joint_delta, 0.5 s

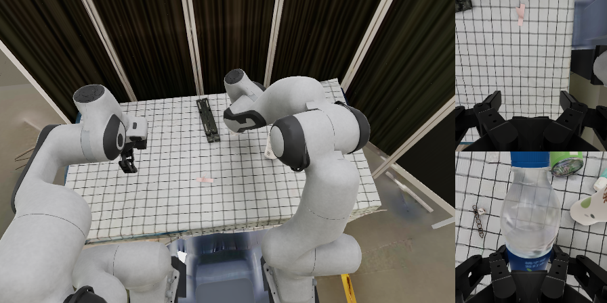R joints -9 24 21 -117 -35 138 72, 597 -167 122, 11 -23 -97, -98 -17 -7, 53. L joints 1 -40 0 -153 0 113 45, 337 257 321, 1 0 -100, -100 -1 -1, 85. Camera -109 -39 1114, 49 -2 -87, -7 -100 -2

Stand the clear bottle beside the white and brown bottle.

R645425473427277328712460
